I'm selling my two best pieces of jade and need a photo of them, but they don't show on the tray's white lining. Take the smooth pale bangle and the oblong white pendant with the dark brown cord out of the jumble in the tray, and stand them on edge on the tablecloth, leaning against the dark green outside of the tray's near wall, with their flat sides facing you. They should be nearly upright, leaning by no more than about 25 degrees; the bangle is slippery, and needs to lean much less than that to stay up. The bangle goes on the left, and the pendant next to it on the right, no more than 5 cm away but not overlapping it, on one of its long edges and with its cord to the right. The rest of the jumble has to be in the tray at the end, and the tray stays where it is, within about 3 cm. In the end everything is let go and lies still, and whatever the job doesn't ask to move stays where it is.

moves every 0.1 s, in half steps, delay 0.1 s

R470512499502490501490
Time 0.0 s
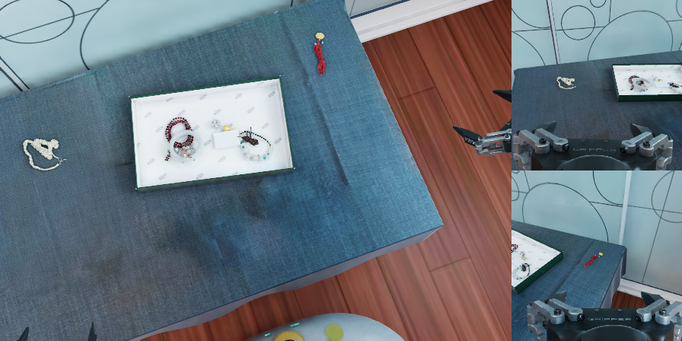C573 R603737355444558560574502567104e644711221 L430737262491558581600503509104e492702131

R438524498503478503490
R416536498499472502480
R411538501497470501485
R399542500496468500475e518488561
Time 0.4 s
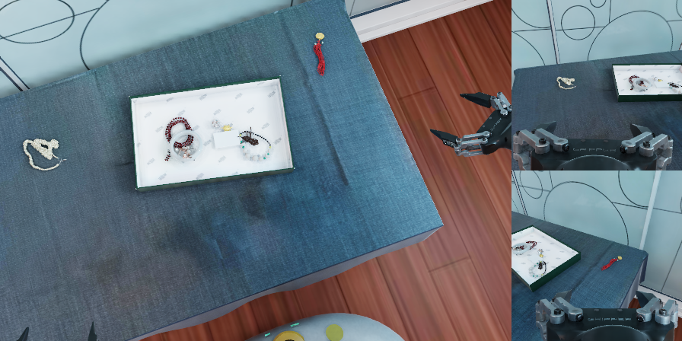C573 R590742354435556551563503577088e644711226 L430737262491558581600503509104e492702131

R390548499494466500482e515490573
R387548497493466497473
R386548499493468497481
R385546501493468497475
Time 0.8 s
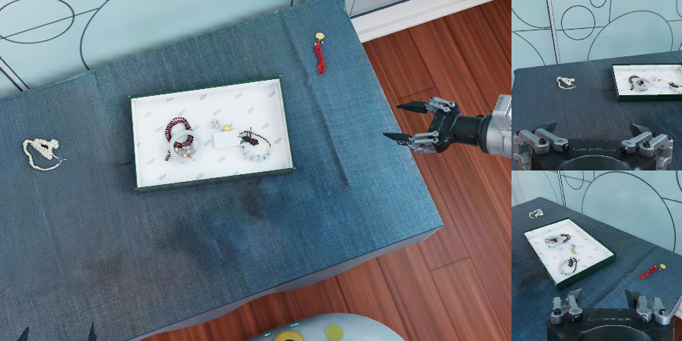C573 R568751352425559532543506590058e645710241 L430737262491558581600503509104e492702131

R386548499491468496483
R387548501491470494482
R385548501493470495489
R386552499491470494490
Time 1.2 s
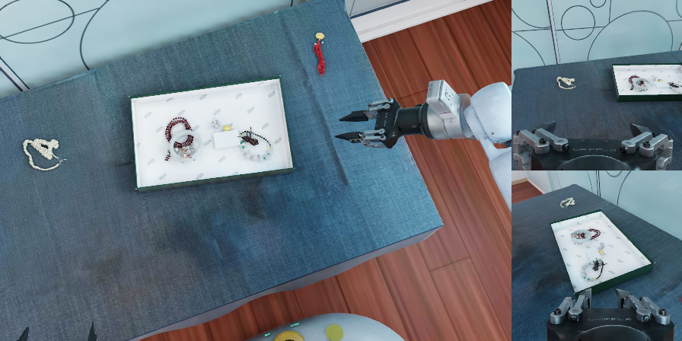C573 R545761351423562511522511597033e637712259 L430737262491558581600503509104e492702131

R390554500490470492495
R399558500493472491500
R406562498493474491500
R424560497491478490500
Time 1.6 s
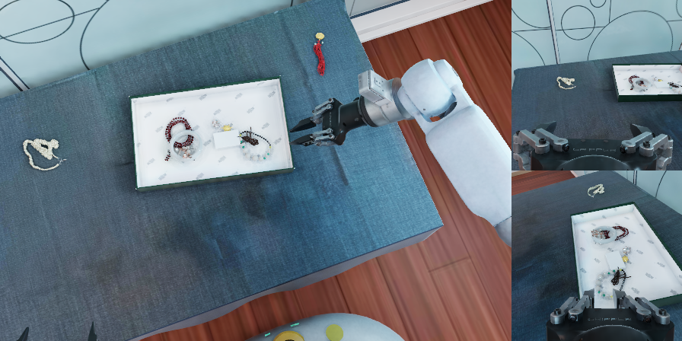C573 R523773350426567491501516599026e622714277 L430737262491558581600503509104e492702131

R438552498493482491500e433484563
R461544501495488491500e454482548
R475538498497490492500
R489522500498494495500
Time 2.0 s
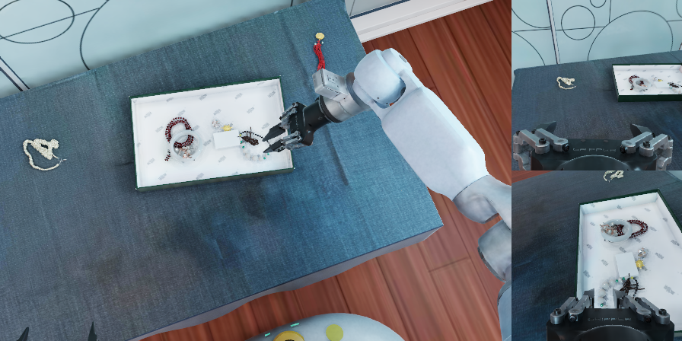C573 R512783348432570479490520598026e609713288 L430737262491558581600503509104e492702131

R497506501
hold
hold
hold
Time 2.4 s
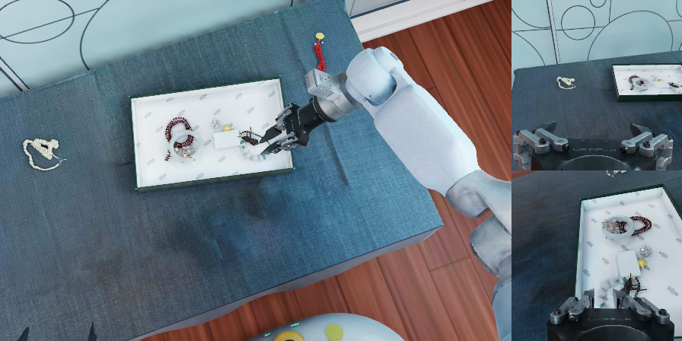C573 R511784348433571477489521597026e606712290 L430737262491558581600503509104e492702131

R494514498
R490528494
R484536487
R484538485499498497500
R489534489
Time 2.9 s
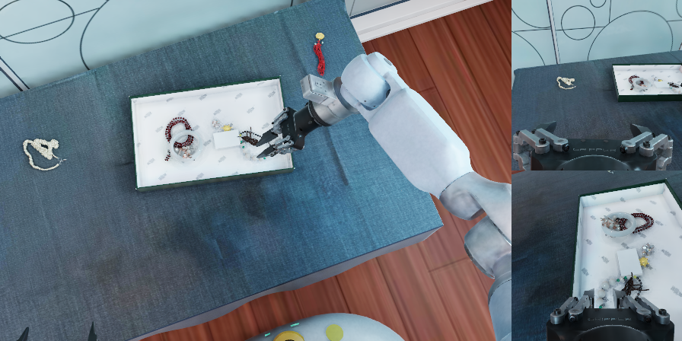C573 R508789347434571477489521597026e604713289 L430737262491558581600503509104e492702131

R490524494
R496516500e497494507
R496512498e501492509
R502506501501500498494
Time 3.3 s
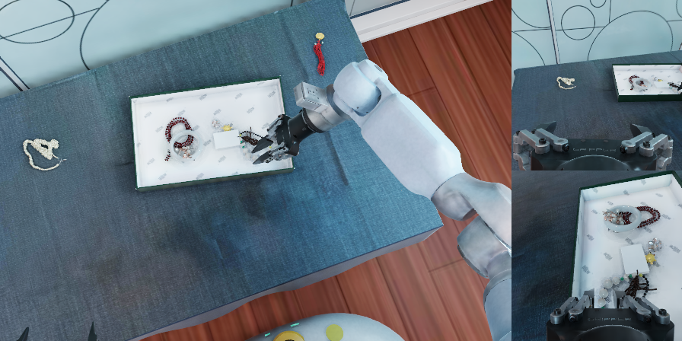C573 R506794346434572476488521597026e602713290 L430737262491558581600503509104e492702131

R504504502501500498494
R504502502500500500488
R504502502500500500488
R502502501500500500490
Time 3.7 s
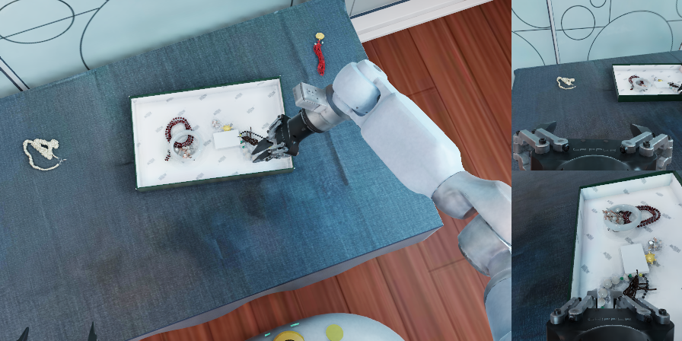C573 R506794346435572476488521597016e602713290 L430737262491558581600503509104e492702131

R502500501500500500492
R502500501500500500493
R502500501500500500495
R502502501500500500495
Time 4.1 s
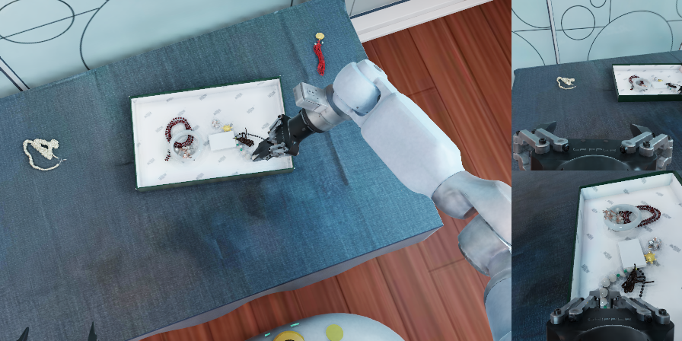C573 R507794346435572476488521597013e602713290 L430737262491558581600503509104e492702131

R502486501500500500504
R502472501
R498460499
R496456498
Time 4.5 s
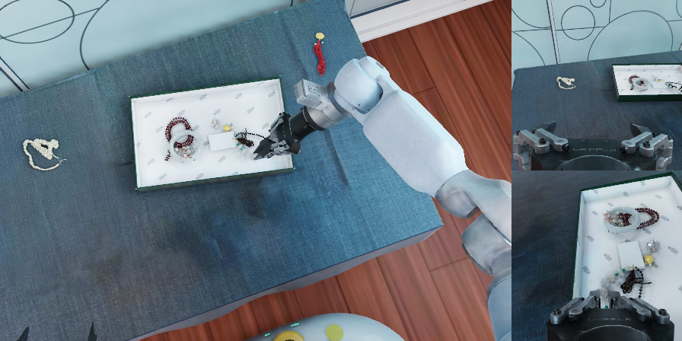C573 R507791346435572476488521597012e604712291 L430737262491558581600503509104e492702131

R496464498
R498474499
R498486499
R500494500
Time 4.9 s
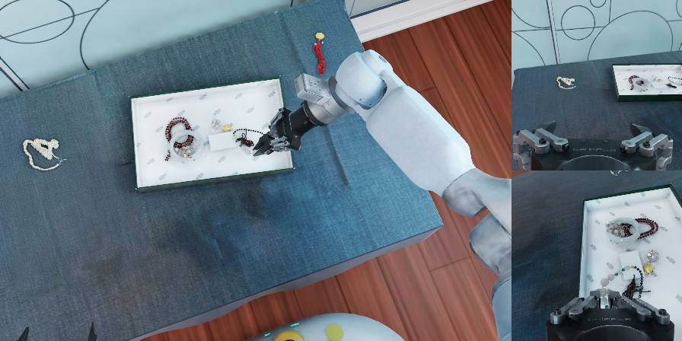C573 R507785346435572476488521597012e606711291 L430737262491558581600503509104e492702131

hold
hold
R495490533499512502500
R491482565499526502500
R485496585500534500500
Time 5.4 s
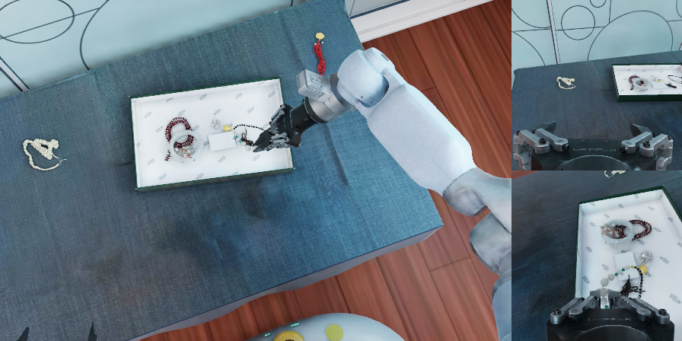C573 R507784350433572480494521597012e605711291 L430737262491558581600503509104e492702131

R483514584500536500500
R488536562500532500500
R495548545500526500500
R495544517497516501500
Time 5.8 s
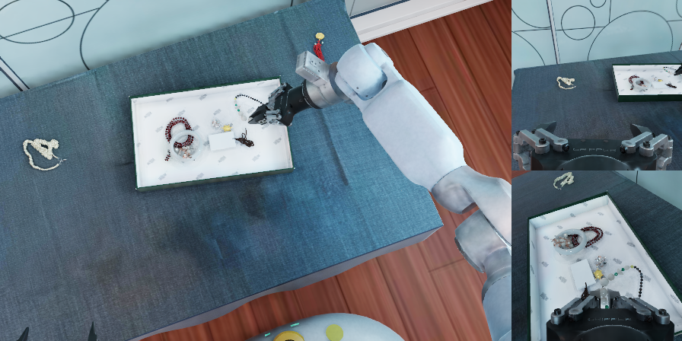C573 R504787366431572497517520596012e600712291 L430737262491558581600503509104e492702131

R497536503497508501500
R500522500
R499514497
R498506499498500499514
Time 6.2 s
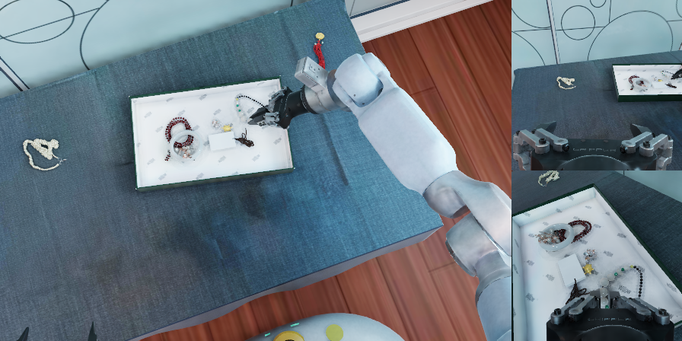C573 R504793367430572500522521595012e597714290 L430737262491558581600503509104e492702131

R496502498500500500513
R496500500500500500510
hold
hold
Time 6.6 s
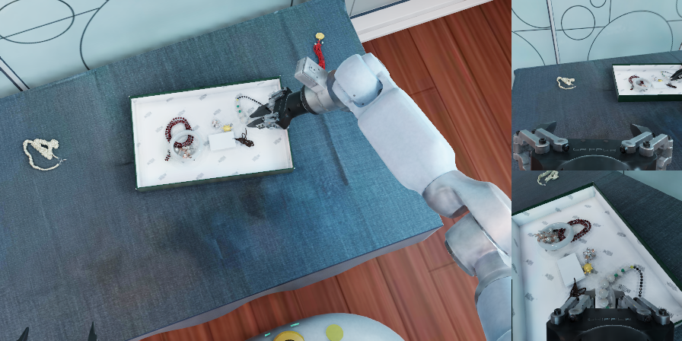C573 R504793367430572500523522595023e597714290 L430737262491558581600503509104e492702131

R496500498
R496500498
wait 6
R497486497503494499500
R492470493503490497500
R481456488507482492511
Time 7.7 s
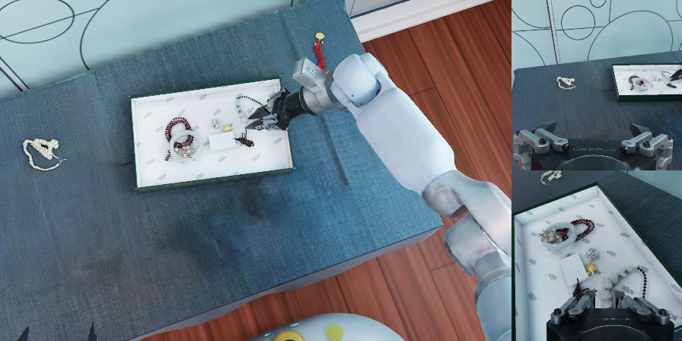C573 R503792366431572498520521596024e597713291 L430737262491558581600503509104e492702131

R473450482511476489511
R457456474515468489516
R452464470519462486511
R450480469517464485511
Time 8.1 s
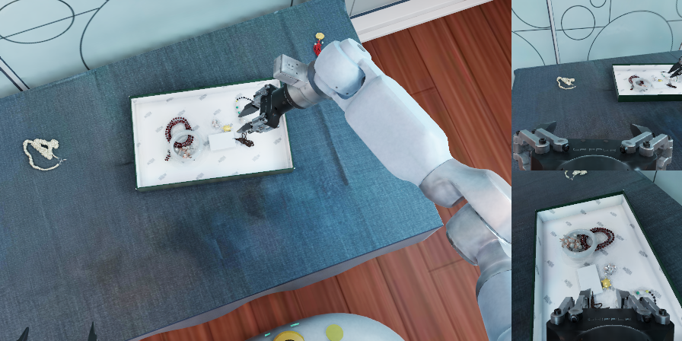C573 R497785361438578492503512599039e596710295 L430737262491558581600503509104e492702131

R450488473514468486507
R467504480512476487500
R479514489510482491500
R493514495504492495500
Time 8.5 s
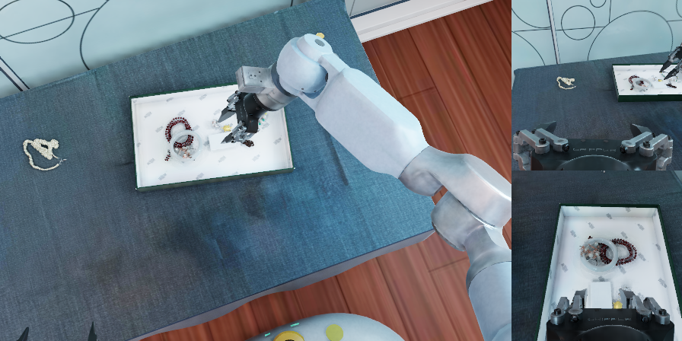C573 R489784356448584488483503599047e590706299 L430737262491558581600503509104e492702131

R500506500
hold
hold
hold
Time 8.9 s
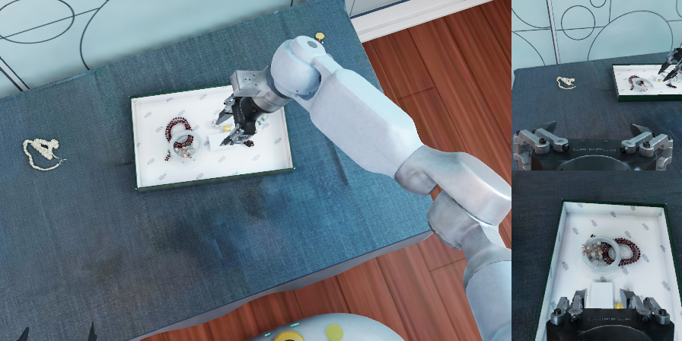C573 R488785356449585488481502598048e588706300 L430737262491558581600503509104e492702131

hold
R496512498
R490526498
R485536494
R488540493
R493536495
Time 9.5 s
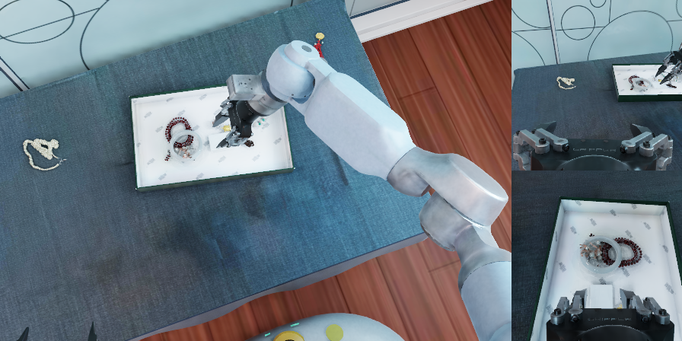C573 R486789356449585488481502598048e585706299 L430737262491558581600503509104e492702131

R497530497
R499520497
R499512497
R501508498502500501494
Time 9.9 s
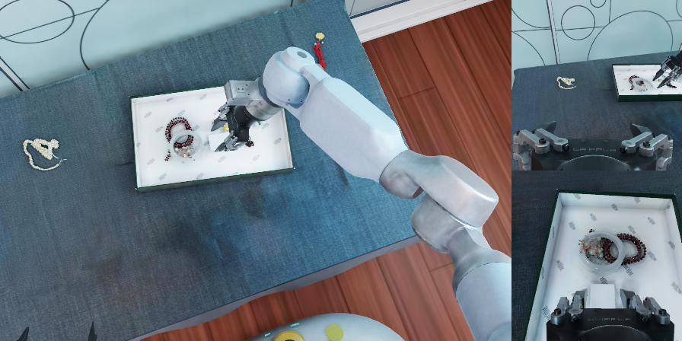C573 R485794355449585488481502598048e582707299 L430737262491558581600503509104e492702131

R501504498502500501494
R502502496500500500488e507496505
R502502501500500500488e504494506
R505502504501500498488
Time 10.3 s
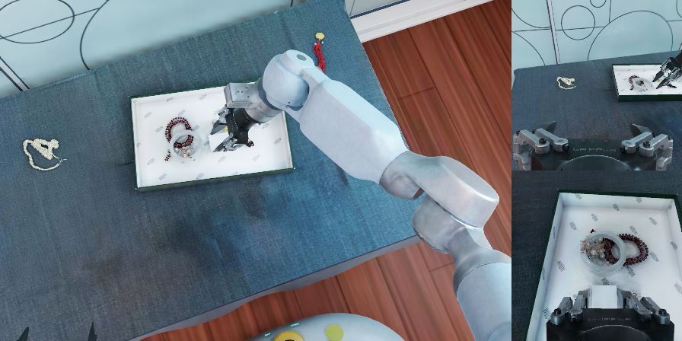C573 R485795355449585488481502598038e583707299 L430737262491558581600503509104e492702131

R503500503500500500488
R502500501500500500494
R502500501500500500494
R500486500500500500494
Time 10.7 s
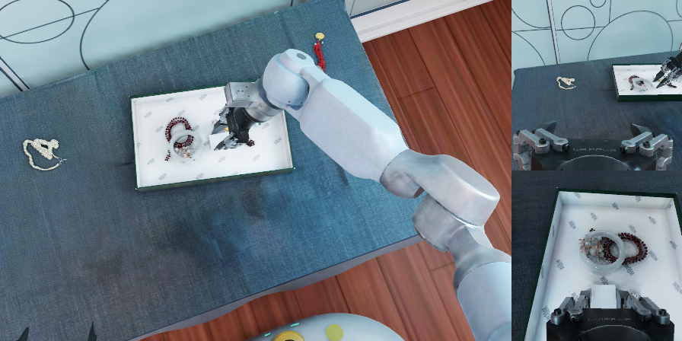C573 R485795355449585489481502598035e583707299 L430737262491558581600503509104e492702131

R500472500500500500504
R499460502
R499454502
R499460502
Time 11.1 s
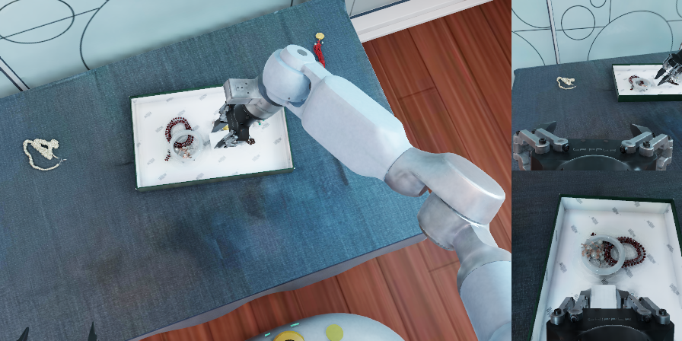C573 R485790355449586488481502598035e585706300 L430737262491558581600503509104e492702131

R497470503
R497484501
R499492502
hold
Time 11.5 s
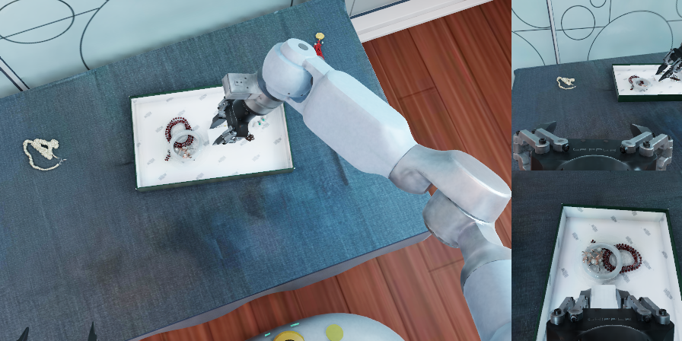C573 R485785355449585489481502598035e587705300 L430737262491558581600503509104e492702131

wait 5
R521492476499498502500
R539484451
R561488425498496504500
R562486406497494507500
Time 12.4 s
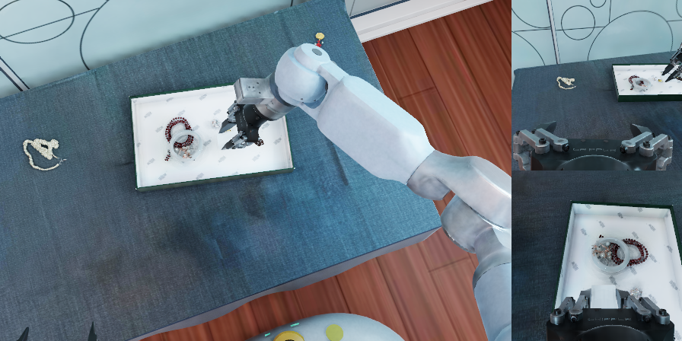C573 R491783350448585488481502598035e596707297 L430737262491558581600503509104e492702131

R572496398498496506500
R573502396
R563520403500498500500
R556534417503502499500e564518429
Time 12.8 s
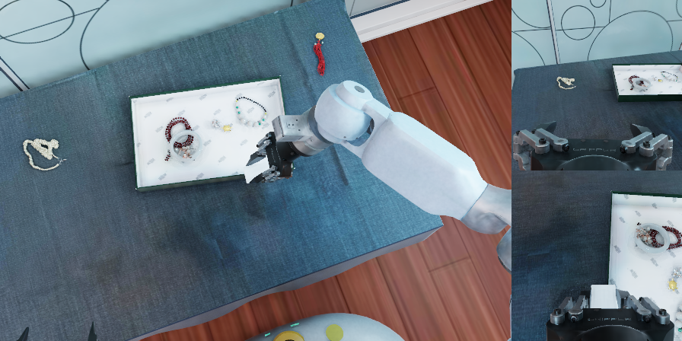C573 R506783331446583486479503598035e617711286 L430737262491558581600503509104e492702131

R538546438502504496500e538522440
R527552455500504494500
R510538480
R505530489501502498500
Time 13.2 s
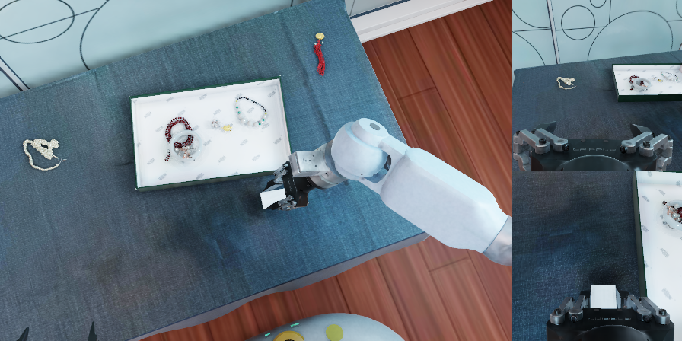C573 R514791321448585489482502598035e625713276 L430737262491558581600503509104e492702131

R501520498
R500516494
R499510497500500500514
R498506495500500500513
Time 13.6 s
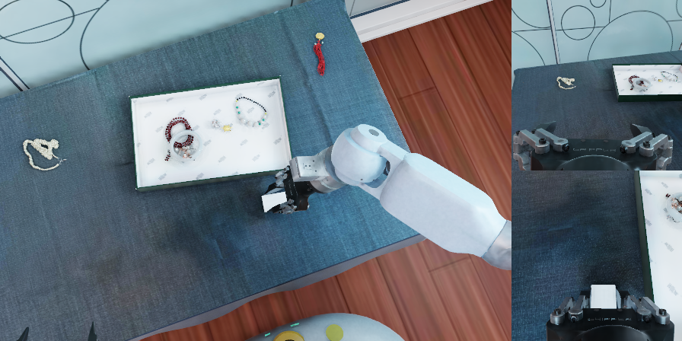C573 R514794321449585490483501599036e625714275 L430737262491558581600503509104e492702131

R499504497500500500510
R500504496
R499504497
R499504497
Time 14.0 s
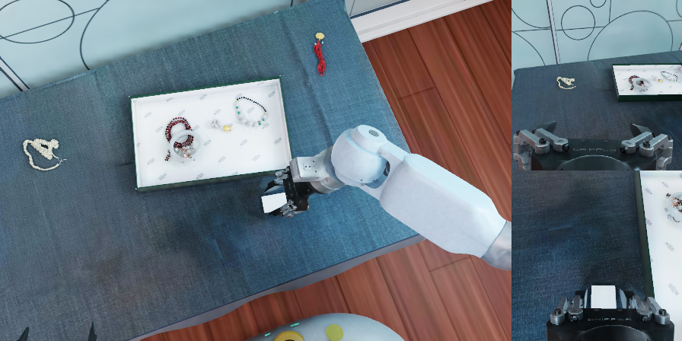C573 R514794320449585490483501599047e625714275 L430737262491558581600503509104e492702131

R499504497
R499504497
R499504497
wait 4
R502492501501496498500
R504482500500490496500
R506474507504480491500
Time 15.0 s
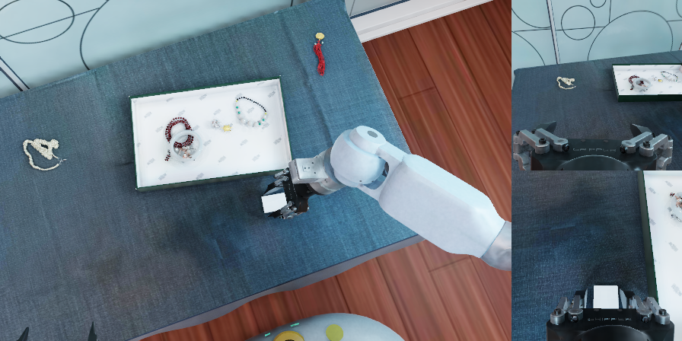C573 R514794319450586488481502598047e624714276 L430737262491558581600503509104e492702131

R506474511507474488500
R504478510511464483508
R507484509513456479508
R502482512516452481511
